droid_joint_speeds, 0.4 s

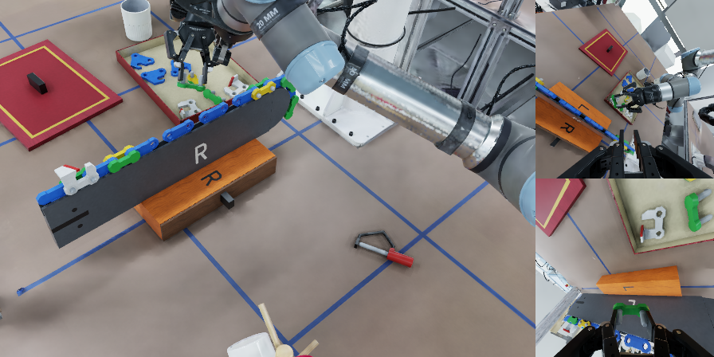R joints 24 -82 114 -43 83 -173, 417 -154 181, 50 49 -72, -85 44 -29, 50. L joints -50 -139 -94 -116 -154 -35, 443 -9 371, -28 -60 -75, -69 -42 59, 20. Camera 936 621 904, -47 -46 -75, -75 66 7

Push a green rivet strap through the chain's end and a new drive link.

[-0.21, 0.24, 0.11, 0.11, -0.62, 0.03, 0.88, 0.00, 0.00, 0.00, 0.00, 0.00, 0.00, 0.77]
